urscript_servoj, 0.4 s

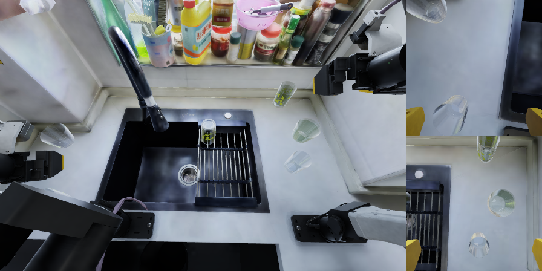R joints 17 77 98 -84 8 13, 270 -250 318, 48 2 -87, 4 -100 0, 94. L joints 70 60 61 -75 21 61, 121 474 195, 42 11 -90, 13 -99 -7, 84. Camera -20 59 584, 51 1 -86, 2 -100 0
servoj([0.2940, 1.3356, 1.7160, -1.4637, 0.1322, 0.2305]) # right
rq_move(0) # right
servoj([1.2246, 1.0498, 1.0622, -1.3141, 0.3688, 1.0638]) # left
rq_move(27) # left

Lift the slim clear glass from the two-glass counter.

servoj([1.5106, 1.0487, 0.9278, -1.2344, 0.4731, 1.3777]) # left
rq_move(28) # left
